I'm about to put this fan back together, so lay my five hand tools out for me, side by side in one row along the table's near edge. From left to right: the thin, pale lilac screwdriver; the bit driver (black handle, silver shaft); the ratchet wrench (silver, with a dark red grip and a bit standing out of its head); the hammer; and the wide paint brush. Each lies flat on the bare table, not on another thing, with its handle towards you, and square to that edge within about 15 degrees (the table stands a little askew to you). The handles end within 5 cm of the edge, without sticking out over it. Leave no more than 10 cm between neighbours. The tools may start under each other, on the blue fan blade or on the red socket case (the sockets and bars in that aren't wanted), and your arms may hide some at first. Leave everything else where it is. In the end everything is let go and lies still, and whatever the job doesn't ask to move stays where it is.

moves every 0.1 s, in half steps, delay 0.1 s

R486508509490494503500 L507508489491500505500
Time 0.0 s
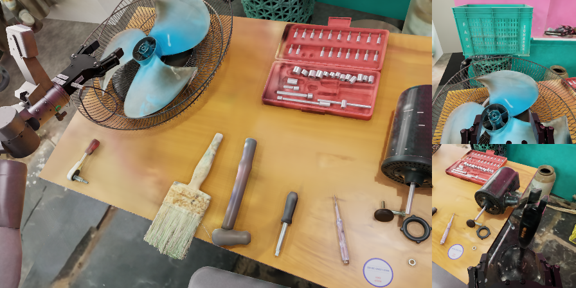C560 R569629250490558580599501511070e513602151 L403626380550524583586498449071e368620243

R474516517480490508500 L516518476481502508500
R444530536460482514488e607450486 L535532449465504517500
R421542550445476519488e650434504 L546546427449504526500
R399554552440478517482 L559544413446504527493
R396554555445486511489 L562542410446504527493
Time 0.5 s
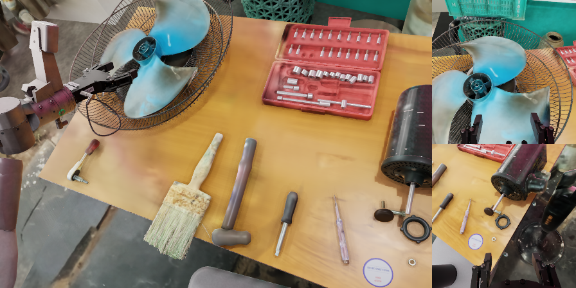C560 R554638258472581552596522518055e534594154 L411637365544560567586493450069e365618245

R392550557453492502485e639432583 L556548405452504527492
R437524539476496497490e599432549 L540520448472502517495
R428542524466500492494e621394580 L531544423459498530500e383398603
R405556530461502483493 L541568383443498539500e427406615
R386568538456506474493e579482672 L547588349429498549500e468418621
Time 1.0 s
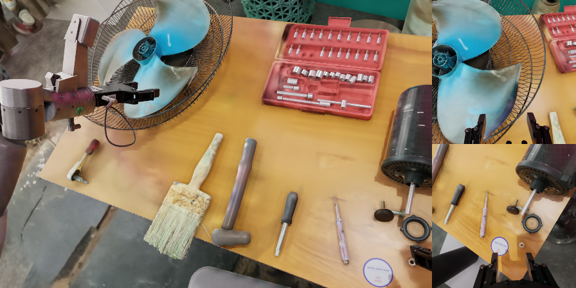C560 R536646270470590533595527514038e556586169 L424640355540575552586488450060e357611257

R374576533452510460494e544532702 L549600319422498558494e483400641
R366582527448512447500e510562734 L548606297418500565494e492356676
R379576515449508443500e504548735 L537608283419500571500e509326692
R385568502448502441500e510512746 L511612279422500579500e539314691
R416550486454496445500e515488715 L467600313436496578500e546336655
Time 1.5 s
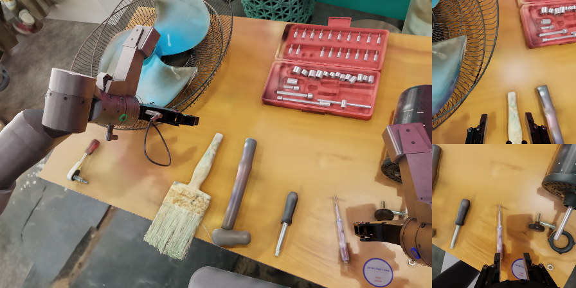C560 R517656280479595525598521501033e561588190 L447649331533592523585482451055e357597276

R457532476460492452500e518466672 L436580363456494572500e549366617
R495514476473492460500e513464615 L431548427477494553500e535410571
R512500492488494476500e508474558 L460516485498498526500e515458529
R506496505500498494500 L487500506502498506500
hold
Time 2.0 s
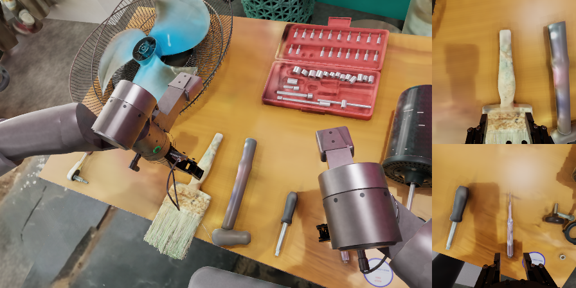C560 R512660277500600508600500502033e563586211 L439659314502600505589501455055e363580292

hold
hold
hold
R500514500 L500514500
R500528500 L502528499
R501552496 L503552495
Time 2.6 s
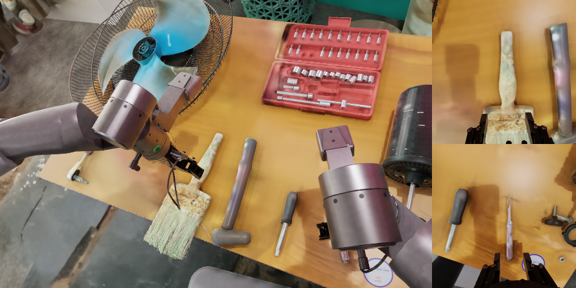C560 R512661278500600509600500502033e562586211 L439661315502600505589501455055e363580293

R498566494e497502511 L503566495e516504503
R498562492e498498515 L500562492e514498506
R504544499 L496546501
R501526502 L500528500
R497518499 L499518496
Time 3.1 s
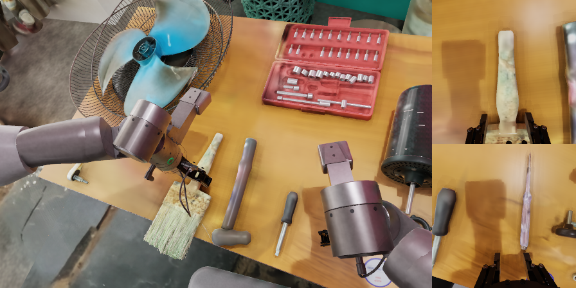C560 R512674277500600509600500502033e562587213 L439674314502600505589501455055e366582293

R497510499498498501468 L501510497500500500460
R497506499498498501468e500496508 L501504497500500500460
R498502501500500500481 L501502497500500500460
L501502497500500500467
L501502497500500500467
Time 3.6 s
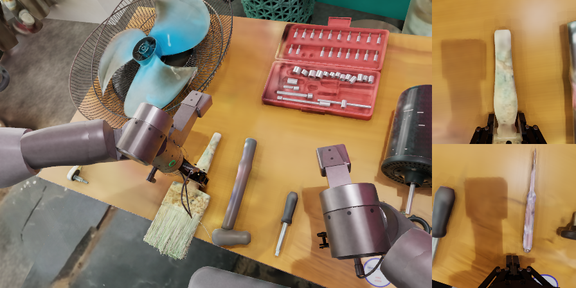C560 R512676277500600508600500502000e561587213 L439675314502600505590501455034e366582293

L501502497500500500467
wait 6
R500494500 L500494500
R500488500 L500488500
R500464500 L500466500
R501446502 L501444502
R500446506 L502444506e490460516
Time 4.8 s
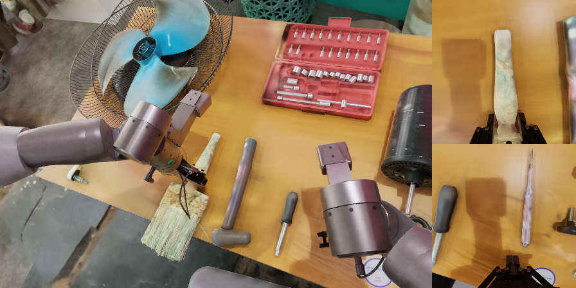C560 R512670276500600507600500502000e562585214 L439670313501600504589501455034e366581293

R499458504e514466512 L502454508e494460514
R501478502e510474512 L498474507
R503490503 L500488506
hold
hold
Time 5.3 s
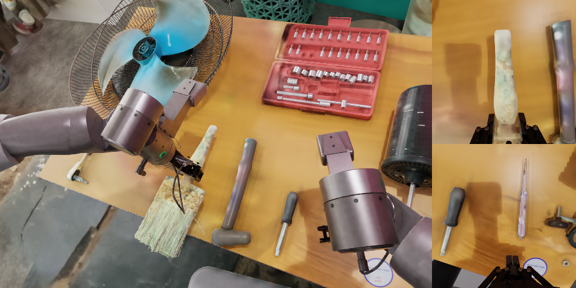C560 R512664277500600508600500502000e564581215 L439664314502600505589501455034e365576295

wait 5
R505500511500500500514
R508500520498502501508
R514500540500504500517
R517498553502504499510
R519502555500504500519e495486539
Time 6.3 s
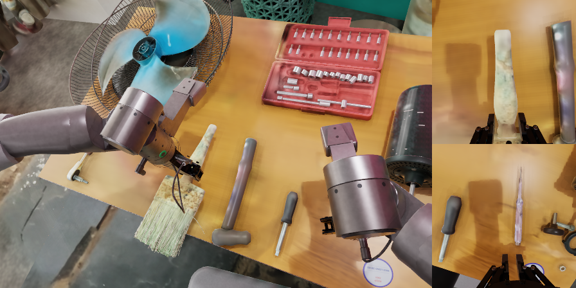C560 R515664283500600508600500500018e563581218 L439664314502600505590501455034e365576295

R519506553500502500513e494484540
R516524537501502497509
R507540521
R499550503
R499548496
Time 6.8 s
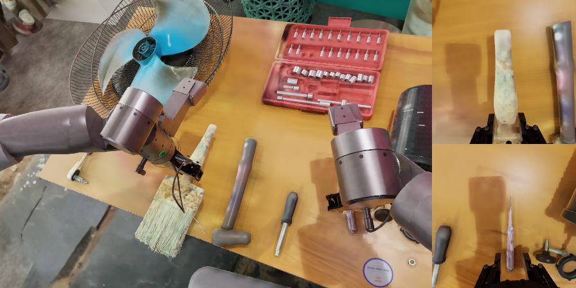C560 R517669291500600509600500499031e562581223 L439664314502600505590501455034e365576295

R499534496
R497522497
R497510499498500501469
R497506499498500501469e502494506
R497504499500500500481
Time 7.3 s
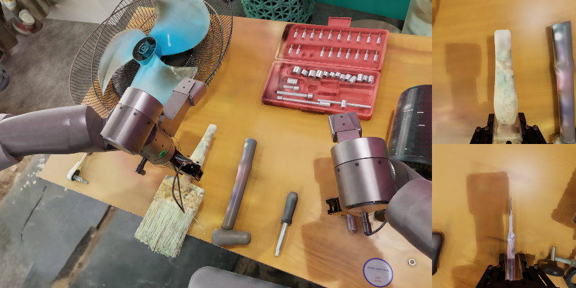C560 R517675290500600507600500499010e560583224 L439664314502600505590501455034e365576295

R498502501500500500492
R500502500500500500492
R499502498500498500492
R500494500
R499488498
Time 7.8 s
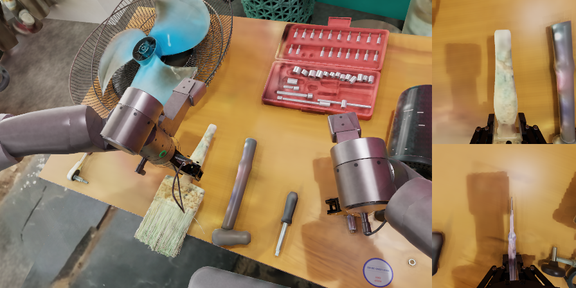C560 R517675290500600508600500499010e561582224 L439664314502600505590501455034e365576295

R500466500
R503446501
R502444508
R502454506
R501476504
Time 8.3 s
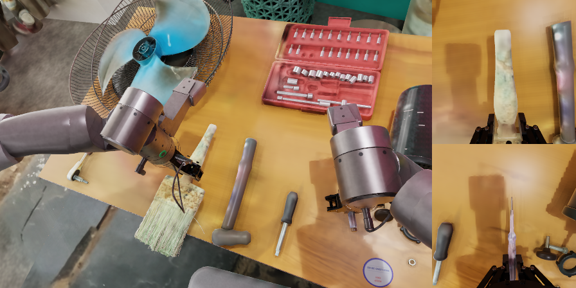C560 R517666290500600507600500499010e562579224 L439664314502600505590501455034e365576295

R503490503e505486503
R503496501e503490503
R503496501
hold
hold
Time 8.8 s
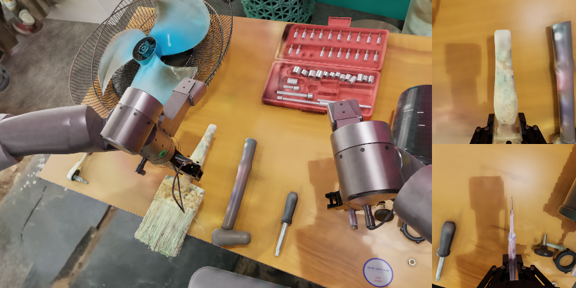C560 R517664290500600508600500499010e564577222 L439664314502600505590501455034e366575295

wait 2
R505494488500506500492 L507498496500512500490
R509490474501510502492 L515494493500524500490
R518480444499516503492 L533490485501548502490
R523472419499522503492 L548488479501566504490e545470524
R529466403498528501492 L557486476501576504490e554466527
R531464396498530501492 L555486483504580505490
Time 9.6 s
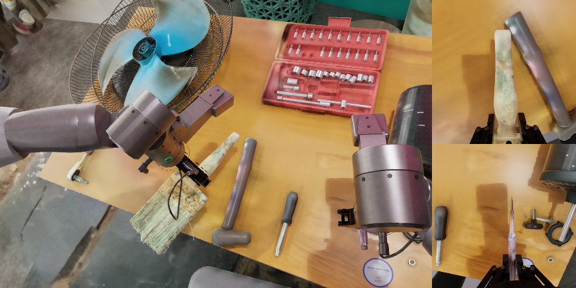C560 R521658276500600507598502482010e568571211 L448661310502600505561503420034e372571298

R529466399499528498492 L557490480503580503490
R527468404499526498492 L559494475503578503490
R517478428497518499492 L559496473503578503490
R512486452497512499492 L557494480508584504490e584398520
R504494478500506500492 L559496480508590504490e596386512
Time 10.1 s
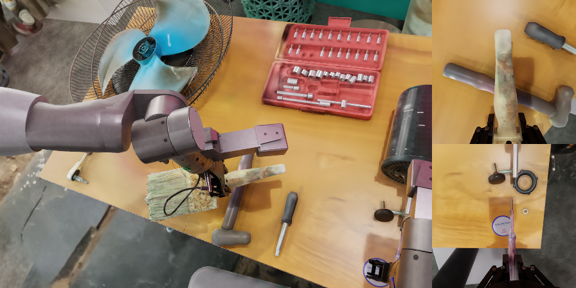C560 R527651257502600507593500463010e572561193 L462660305505600506500506400034e387561302

R501498491 L559498482508598504490e602388500
L557498487508598504490e595410489
L551500490508586504490
L554502492506580500490
L557504489506580498490
